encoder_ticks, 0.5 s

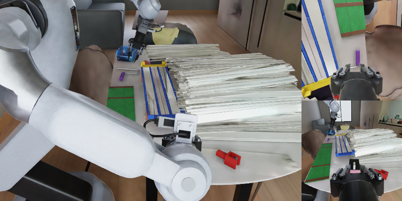R joints -134 -12 73 74 77 25 -78, 431 -344 171, 20 89 -40, 98 -22 1, 31. L joints 97 56 -27 -109 -43 9 56, 297 404 113, -31 20 -93, -93 12 34, 31. Camera 300 -928 604, 7 87 -48, 100 -7 1
520,1914,2881,2888,2919,2331,1158,31,3151,2681,1736,809,1562,2154,2689,31

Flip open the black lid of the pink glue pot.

503,1902,2876,2890,2922,2340,1178,30,3259,2647,1769,812,1623,2184,2600,30
